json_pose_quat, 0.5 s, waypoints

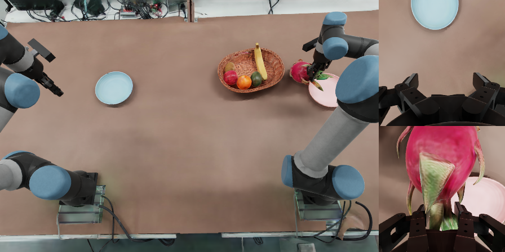R 519 -582 101, -27 -15 -95, 48 -88 0, 37. L 333 530 341, 2 0 -100, -64 -77 -2, 85. Camera -101 4 1053, 36 3 -93, 0 -100 -3
{"right": {"position": [0.519, -0.582, 0.101], "rotation": [0.039, 0.956, 0.247, -0.153], "gripper": 0.037}, "left": {"position": [0.333, 0.530, 0.341], "rotation": [0.005, -0.940, 0.340, -0.012], "gripper": 0.085}}

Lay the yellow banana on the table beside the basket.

{"right": {"position": [0.529, -0.576, 0.136], "rotation": [0.040, 0.957, 0.247, -0.149], "gripper": 0.060}}
